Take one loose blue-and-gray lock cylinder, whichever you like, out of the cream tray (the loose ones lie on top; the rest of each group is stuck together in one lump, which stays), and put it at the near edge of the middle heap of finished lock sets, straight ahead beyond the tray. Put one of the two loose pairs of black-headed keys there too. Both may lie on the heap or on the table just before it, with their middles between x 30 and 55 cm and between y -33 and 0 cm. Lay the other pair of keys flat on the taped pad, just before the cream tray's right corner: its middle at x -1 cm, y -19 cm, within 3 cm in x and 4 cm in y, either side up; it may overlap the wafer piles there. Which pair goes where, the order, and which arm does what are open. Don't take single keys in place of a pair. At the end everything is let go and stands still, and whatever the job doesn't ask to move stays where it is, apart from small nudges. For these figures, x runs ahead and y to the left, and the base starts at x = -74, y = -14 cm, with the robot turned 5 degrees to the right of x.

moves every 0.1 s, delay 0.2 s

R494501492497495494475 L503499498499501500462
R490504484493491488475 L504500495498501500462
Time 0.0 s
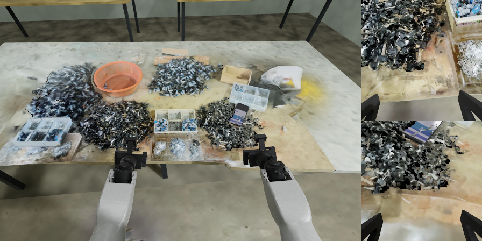C550 R584684359506561579599485504089e579654208 L443687357491563577599515499089e451654207 E500549

R489503479492488485488 L507499493497502500475
R494504478492488484500 L508499491497502500500
R495504479492488484500 L510499489496503499500
R494503480492488485500 L511499488496503499500
R493502481492488486500 L513499487495504499500
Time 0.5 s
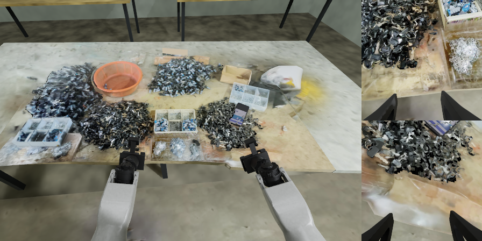C550 R577684352505568573592468524064e592652205 L447686355494566575599513496049e451654206 E500549

R494501481492487486500 L514499487495504499500
R494500483493487486500 L512498487495504500500
R496498485494487486500e486504492 L512498486496504500500
R490500482493487487500 L513498486496504499500
R479506474490484488500 L513499486495504499500
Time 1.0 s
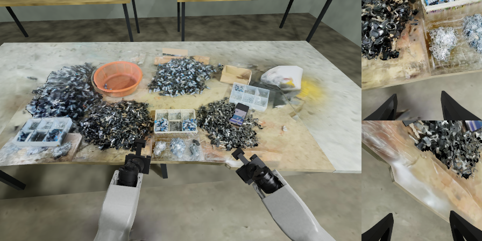C550 R572686342505576565573453549064e607647205 L455685349501571570599510488050e450654203 E500549

R483506476491485488500e511496499 L514499486495504499500
R494501483494487488500e519493505 L514498487496504499500
R494500485494486489500 L512500486498504498500
R496499491496491493500 L505501490495502500500
R501496495497492492500e506497504 L505500490494502501500e399477523
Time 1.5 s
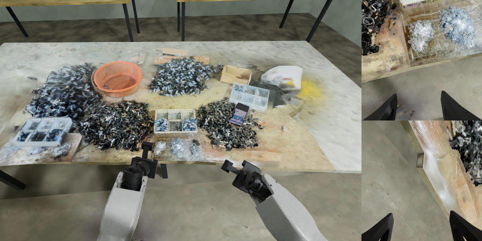C550 R563689330505584553547451573064e608647204 L465684343509574566598506480050e447654200 E500549

R498497491496488490500e504498503 L505499488493504502500e397474528
R485500483494485492500 L507495486493505502500e406473529
R484502481493484492500 L510496482492506501500e418473527
R494499487494484490500 L513498479492507501500e430474525
R497496490495484490500e502499505 L514499478492507500500e444476521
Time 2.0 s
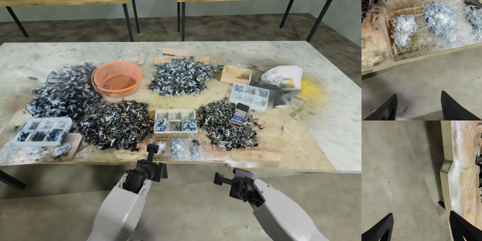C550 R556690321504590544522456587064e614644207 L471684339515577562597501476050e428650203 E500549

R494495490495484491500e494503500 L511497482494506500500e457480518
R484501483494485494500 L507494489497505500500
R480506476491483494500 L505494493498504500500
R488501484493483493500 L509496492498504500500e485491510
R494496492495484493500e506496512 L511498490497504499500e483490512
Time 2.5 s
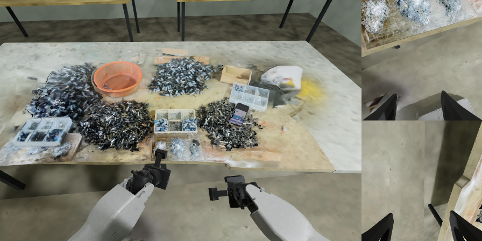C550 R550691312505594534488467594064e618642211 L480683330522582552594495467050e410643210 E500549

R492497490496484494500e505496512 L505497494498503500500
R488500484494483495500 L501496498499502500500
R487502482493483495500 L505497495499503500500e484489512
R489500487494483495500 L506498493498503500500e480487515
R488501488494483496500 L501497497
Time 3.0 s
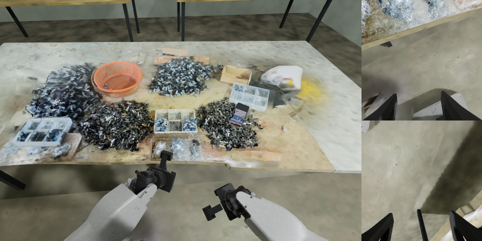C550 R544692302506597523456482588064e620640216 L487682326528583547592491462050e406640214 E500549

R488503486493483497500 L496495503501500501500
R494502492496491498500e505495514 L500498500e484487514
R496506496498494498500e506494513 L500499498499501500500e480484517
R498508498498493498500 L494497501
R498509497498493499500 L490494509
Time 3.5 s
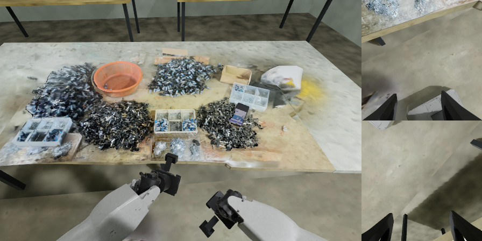C550 R538693294506599514433493574064e621639222 L492682322532584543590487459050e401637219 E500549

R497509497498495499500 L497498502500501501500e485486514
R499509498 L499500498e481482518
R501508502e503497507 L494498502
R501508503e504496508 L488494510503499502500
R501507504 L495497504e487486513
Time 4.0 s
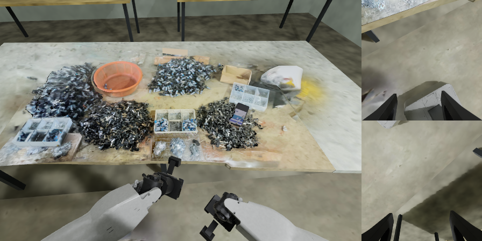C550 R537696292507599512426497568064e622638224 L494683319534585540589485457050e395632224 E500549

R504508505 L498500499e485484515
R503506503 L494499501
R502504502 L490494510
R501502502 L494498505e495494504
R501501502 L495500502e495495503
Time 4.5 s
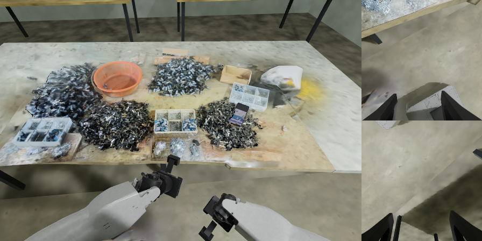C550 R536700292507599512426497567064e622638226 L493681321533585542589487457050e391627229 E500549

R502501502 L496501500
R502501502 L498500500
hold
hold
hold
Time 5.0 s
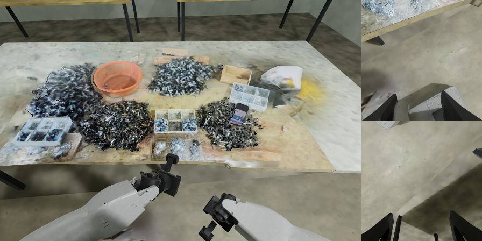C550 R536700292507599512426497568064e622638226 L491681322532584543590488457050e390626230 E500549

hold
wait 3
B505500501
B510500503
B515500504
B519499504
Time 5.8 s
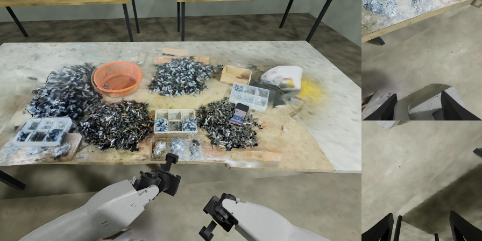C550 R536700293507599512427497568064e622638226 L491681322531584543590489457050e390626231 E500549

B520499504
B521499504
B521499504
B521498504
B520498504
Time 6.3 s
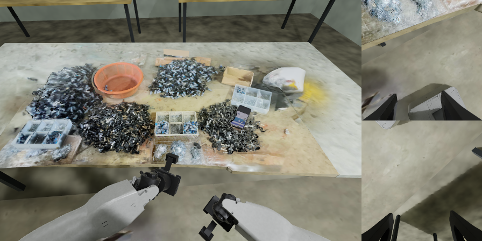C549 R540701292507599512427497568064e626639225 L495682321532584543590489457050e394628230 E500549

B520498504
B520498504
B520498504
B521498505
B521498505
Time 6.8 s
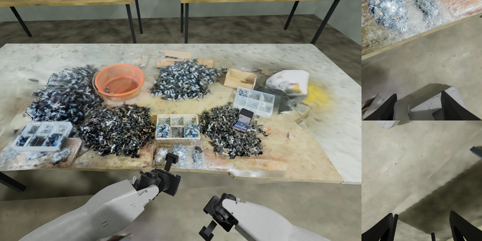C549 R542700300507599512426497567064e629638234 L497681329531584544590489459050e397626235 E500549

B521498505
B520498504
B520498504
B520498504
B520498504
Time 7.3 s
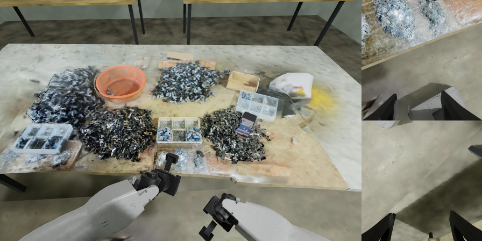C549 R535697298507599512426497568064e621635231 L490678327531584543590489457050e389623235 E500549

B520498504
B520497504
B520497504
B521497504
B521498505
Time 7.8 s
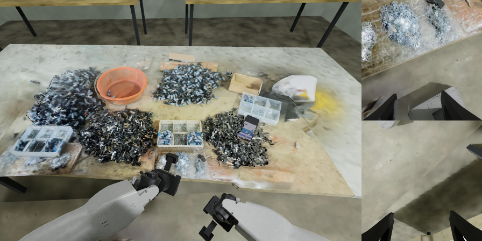C549 R539699295507599512427497568064e624637228 L493680324531584543590489457050e392625232 E500549

B521498505
B521498504
B520498504
B520498504
B520498504
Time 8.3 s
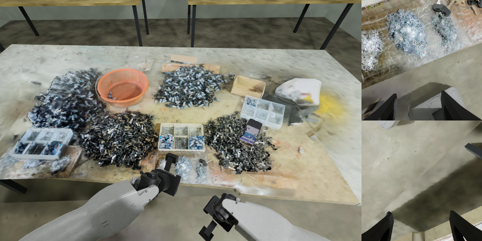C550 R536700293507599512426497568064e622637227 L491681323531584543590489457050e390626231 E500549

B520498505
B520498504
B520498504
B521498504
B521498504
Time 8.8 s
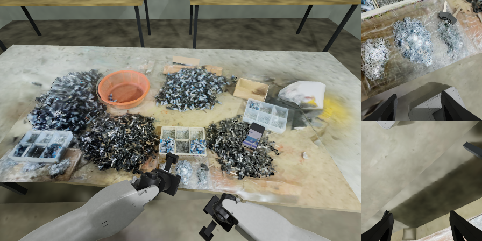C550 R540703292507599512426497568064e626641225 L495684322531584543590489457050e394629230 E500549

B521498505
B521498505
B520499505
B520499504
B520499504
